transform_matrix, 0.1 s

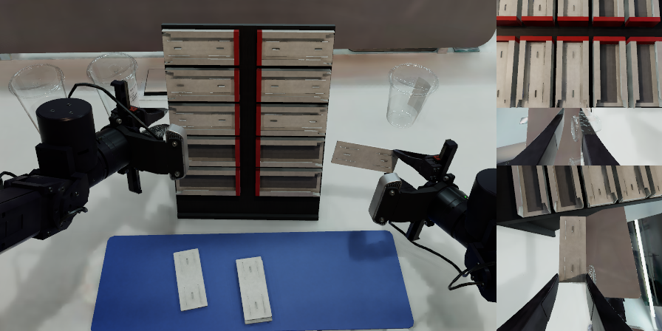R 497 -222 122, 87 45 -22, 32 -17 93, 38. L 543 141 183, 81 -51 -29, -33 1 -94, 24. Camera 8 10 708, 64 0 -77, -1 -100 -1
right matrix: -0.377 0.322 0.868 0.497 0.878 -0.174 0.446 -0.222 0.295 0.931 -0.217 0.122; gripper: 0.038
left matrix: -0.482 -0.335 0.809 0.543 -0.861 0.010 -0.509 0.141 0.163 -0.942 -0.293 0.183; gripper: 0.024

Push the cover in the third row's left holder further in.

right matrix: -0.377 0.322 0.868 0.496 0.878 -0.174 0.446 -0.222 0.295 0.930 -0.217 0.123; gripper: 0.027
left matrix: -0.467 -0.349 0.812 0.541 -0.865 -0.012 -0.502 0.141 0.185 -0.937 -0.296 0.184; gripper: 0.023
